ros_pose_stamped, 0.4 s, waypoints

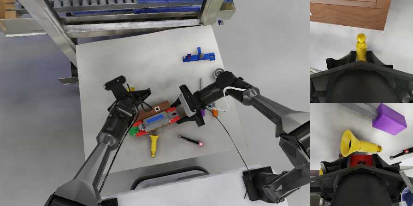R 306 -35 22, -15 70 -70, -98 -20 1, 50. L 402 120 38, 51 -12 -85, -18 95 -25, 17. Camera 161 84 750, 27 -6 -96, -19 -98 1
right_pose: {position: {x: 0.3056, y: -0.0346, z: 0.0217}, orientation: {x: -0.714, y: 0.585, z: 0.302, w: 0.240}}
right_gripper: {position: 0.0499}
left_pose: {position: {x: 0.4017, y: 0.1201, z: 0.0380}, orientation: {x: -0.123, y: 0.954, z: -0.096, w: 0.257}}
left_gripper: {position: 0.0172}

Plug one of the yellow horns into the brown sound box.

right_pose: {position: {x: 0.3053, y: -0.0347, z: 0.0217}, orientation: {x: -0.714, y: 0.584, z: 0.303, w: 0.239}}
right_gripper: {position: 0.0077}
left_pose: {position: {x: 0.4027, y: 0.1129, z: 0.0432}, orientation: {x: -0.122, y: 0.951, z: -0.108, w: 0.263}}
left_gripper: {position: 0.0000}
